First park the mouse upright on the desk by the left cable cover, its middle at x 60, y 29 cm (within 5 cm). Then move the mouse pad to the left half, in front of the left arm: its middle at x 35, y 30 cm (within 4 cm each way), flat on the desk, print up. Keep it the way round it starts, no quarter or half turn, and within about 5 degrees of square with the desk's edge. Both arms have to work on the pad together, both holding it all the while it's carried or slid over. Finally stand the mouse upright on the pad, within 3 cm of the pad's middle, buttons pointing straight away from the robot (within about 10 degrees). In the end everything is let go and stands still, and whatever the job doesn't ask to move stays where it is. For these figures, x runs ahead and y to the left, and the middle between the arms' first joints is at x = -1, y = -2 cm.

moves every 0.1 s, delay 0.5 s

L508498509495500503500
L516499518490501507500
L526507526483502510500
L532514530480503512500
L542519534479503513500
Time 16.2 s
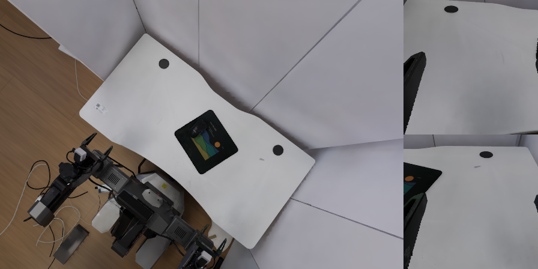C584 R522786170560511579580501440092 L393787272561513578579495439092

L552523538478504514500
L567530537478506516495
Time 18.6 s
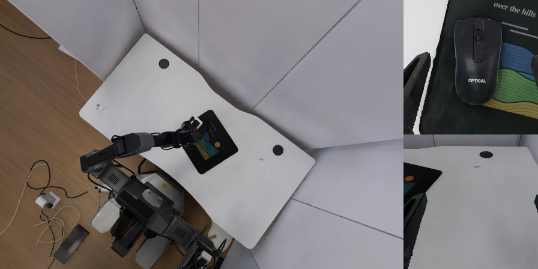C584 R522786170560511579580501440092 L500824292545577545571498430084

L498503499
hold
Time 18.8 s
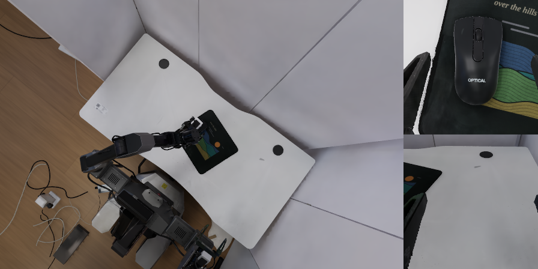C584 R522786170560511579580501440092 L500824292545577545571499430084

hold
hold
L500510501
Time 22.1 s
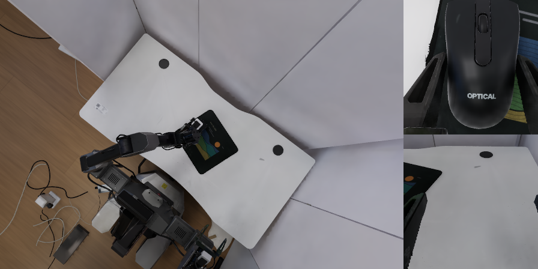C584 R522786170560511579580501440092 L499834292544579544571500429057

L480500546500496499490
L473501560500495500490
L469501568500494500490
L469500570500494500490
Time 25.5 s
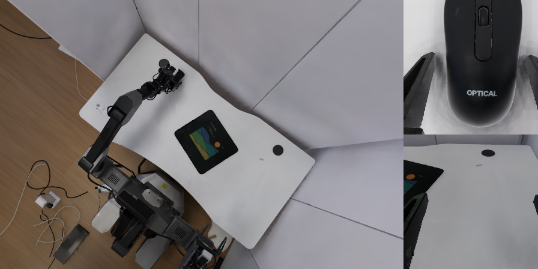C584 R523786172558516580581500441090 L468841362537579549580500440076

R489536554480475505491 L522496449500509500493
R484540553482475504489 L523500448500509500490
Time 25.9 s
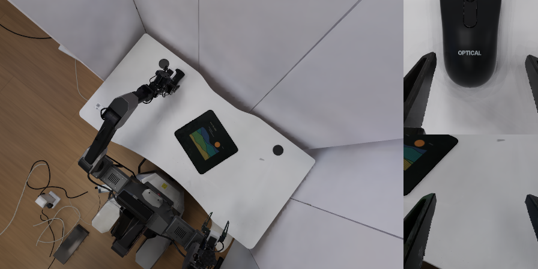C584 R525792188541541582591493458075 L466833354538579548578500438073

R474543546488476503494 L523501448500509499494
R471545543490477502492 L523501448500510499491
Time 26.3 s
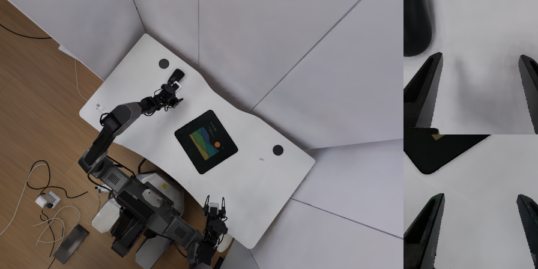C584 R521806208511563577599490494060 L474834335542580543571501429062

R468542533493480502495 L519501457500507499495
R474532523494485502500 L515500467500506499495
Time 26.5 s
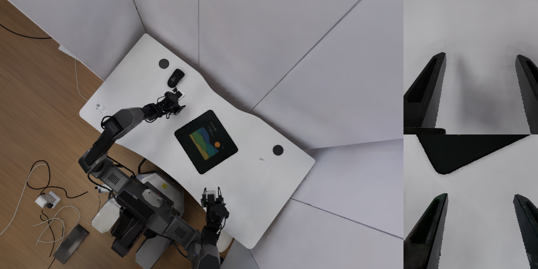C584 R516814217497570572599492512055 L477835326544580541567500426057

R480523516496490501500 L511500475500505499500
R490511509499495500500 L506499487
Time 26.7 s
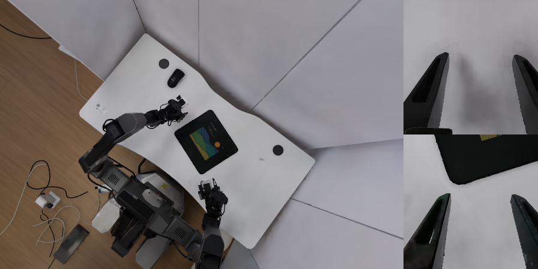C584 R511822226485574566596494528050 L481836316547580538562501422051

R495504504 L502499495
L501498499
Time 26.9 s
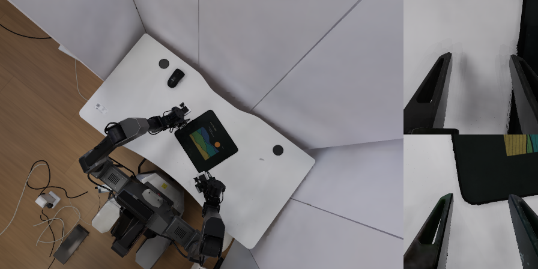C584 R505830233475577559591497542046 L485837308548580535559501419047

L501498500
L502498500
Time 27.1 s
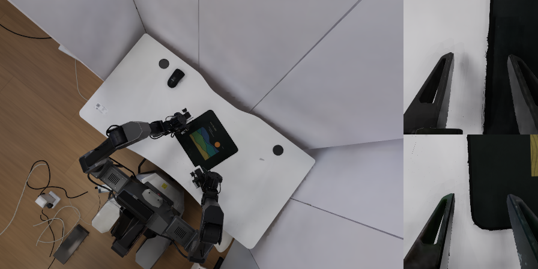C584 R500836237469579554586499550045 L487837302549580533555500417044

L502498500
L501498500
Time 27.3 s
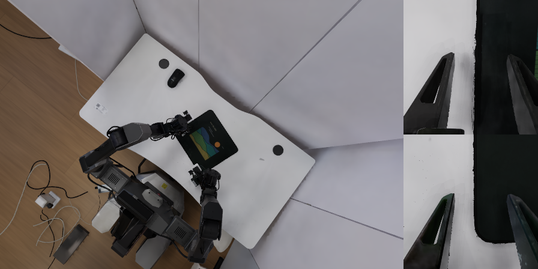C584 R499838238468579552585500553045 L488837300550580533554500416043

hold
hold
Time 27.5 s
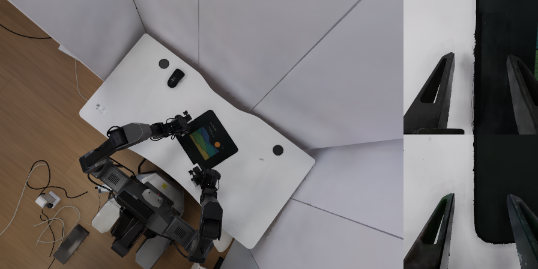C584 R498838238468579552585500553045 L488837300550580533554500416043

R500506501 L501505501
R500512502 L501511503
R500513500 L500513502
R500510499 L497515500
R501507499 L497512500
R501506499 L498510500
R501506499499501501460 L498509500499500501460
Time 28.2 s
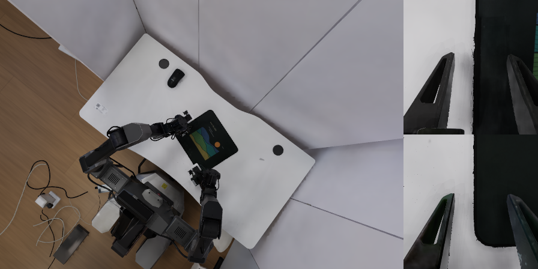C584 R498839239468578553585499553045 L489837300551579533554500416043

R501505499499501500460 L498509500499500501460
R501504498499501500471 L498507501499500501472
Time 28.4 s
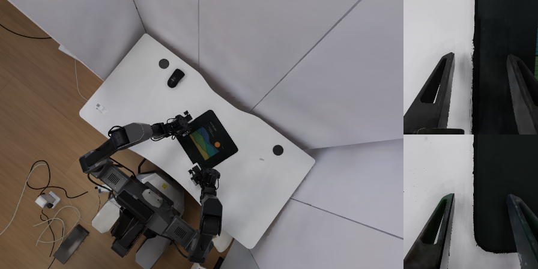C584 R498841239468579553585499553045 L489839300551579533554500416043

R500504497499500500491 L498505500499501501491
R501504497498501500492 L499504500499501501492
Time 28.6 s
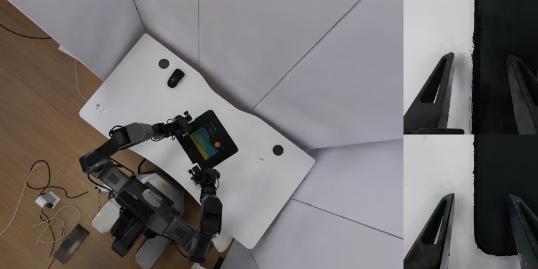C584 R498843239467579553585499553045 L489840300551579533554500416043

R501504497498501500492 L499503499499501501492
R501501497498501500492 L498501499499500501492
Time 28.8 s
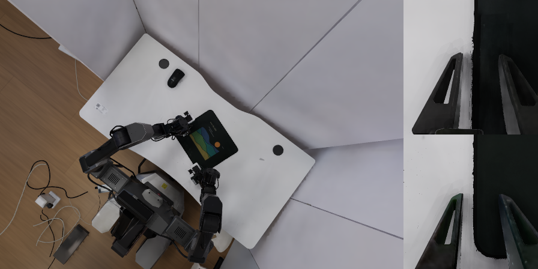C584 R498843240467578553584499553020 L489841300551579533554500416019

R501499497 L498500499
R501495497 L498495499
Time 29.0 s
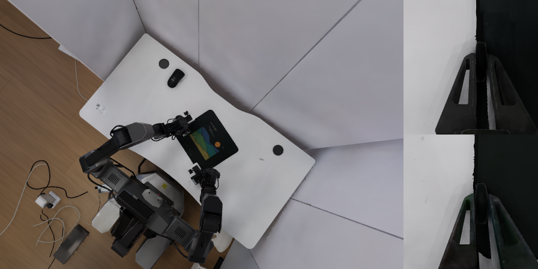C584 R498843240467578554584499553010 L489842300551579533554500416009

R501490497 L499491500
R501492498 L499492501
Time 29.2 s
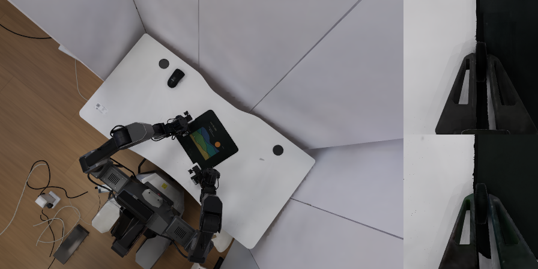C584 R498843240467578554584499553010 L489842300551579533554500416009

R502494501 L499495502
R502497501 L499498502
R502498501 L499498502
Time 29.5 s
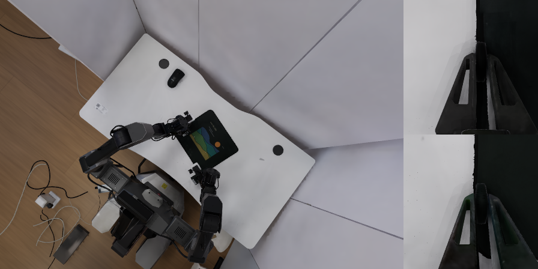C584 R498843239467578553585499553010 L489842300551580533554500416009

R502498501 L499499501
R502498500 L499499501
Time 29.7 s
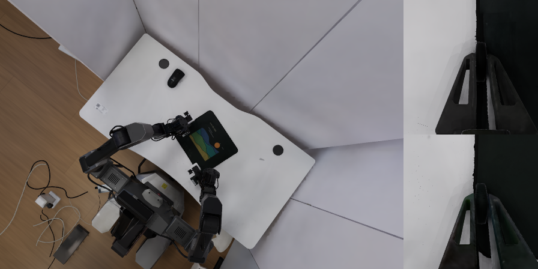C584 R497842239467579552584500554010 L488841299550581531554499416009

R502498500 L498500501
R502498501
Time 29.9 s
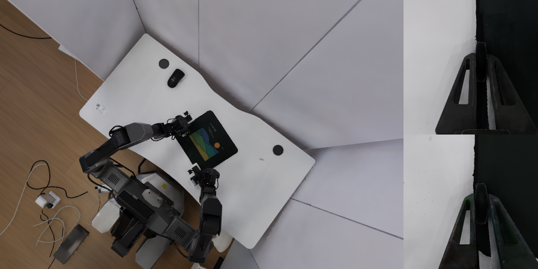C584 R497841239467579552584500554010 L488841299550581531554499416009

hold
hold
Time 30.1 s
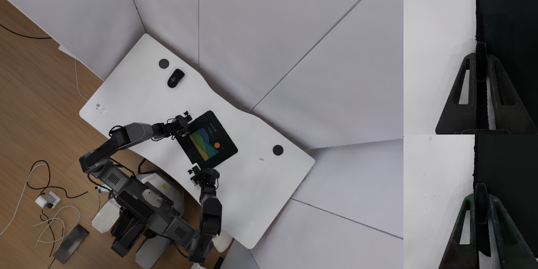C584 R497841239467579552584500554010 L488840299550581531554499416009

hold
hold
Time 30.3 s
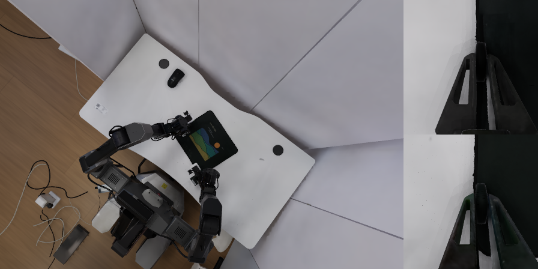C584 R497841239467579552584500554010 L488840299550581531554499416009

R494496503500499500492 L490495504
R487492506500497500492 L480491506501498500493
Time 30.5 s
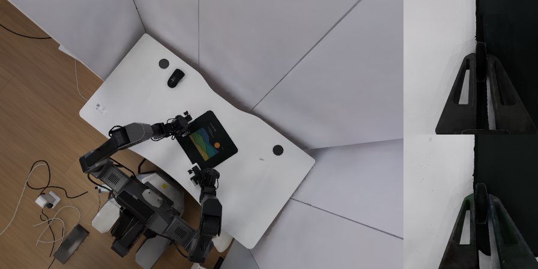C584 R497841239467579552584500553010 L488840299550580531554499416009

R472492511501494500492 L461492512501495500493
R462495515501493500492 L448495514500493500493
R454499519500492500492 L436498517500492501493
R451502520499491501492 L433497518500491500493
R449502522500490501492 L431498519500491500493
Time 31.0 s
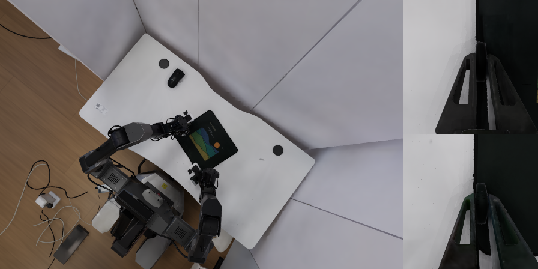C584 R496840239467579552584500554010 L487839300551580532554499416008

R449502523500491500492 L431498520500491500493
R448502524500491500492 L431498521500491500493
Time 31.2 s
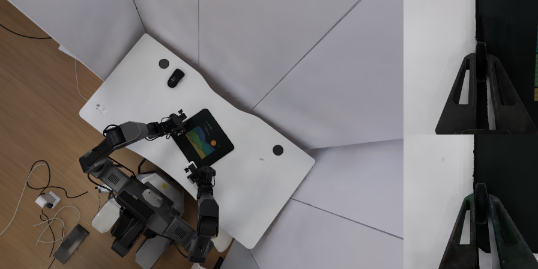C584 R491838242465579551582499557010 L480838302550580534557499418008

R447502525500491500492 L431498521500491500493
R447502526500492500492 L432498522500491500493
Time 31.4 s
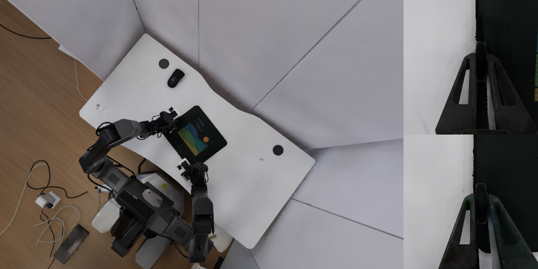C584 R482838246463579549580500561010 L468838305548580536561499421008

R447502527500492500492 L432499523500491500493
R447501528501492501492 L432499525500491500493
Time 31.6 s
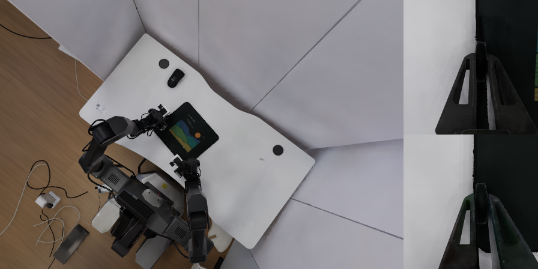C584 R473838250460579547576500565010 L455838308546580539565499424008

R446501529501493501492 L432499526501492500493
R450504528501494500492 L438501526501492500493
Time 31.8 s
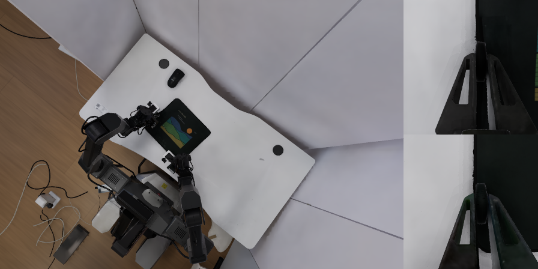C584 R463838255457579545572500569010 L442838312544580541569499428008

R454506527500495500492 L443503525500493501493
R467512519500497501492 L461509519500495500493
